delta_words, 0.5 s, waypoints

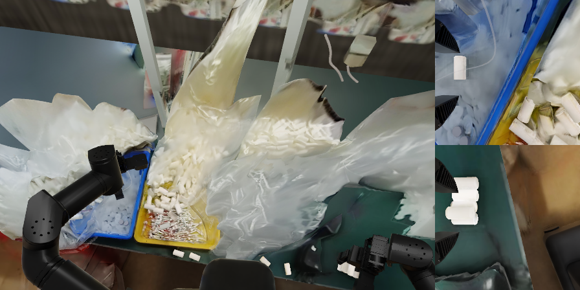R 471 1189 182, 1 100 2, -92 0 40, 49. L -380 1156 449, -11 99 -4, 36 0 -93, 55. Camera 1252, 0 87 49, 100 0 0

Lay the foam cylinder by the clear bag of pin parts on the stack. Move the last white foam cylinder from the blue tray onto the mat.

R left 117 up 8 away 40 tipaway 1 cw 25 tipleft 17 open 1 L left 9 away 6 tipleft 1 open 1
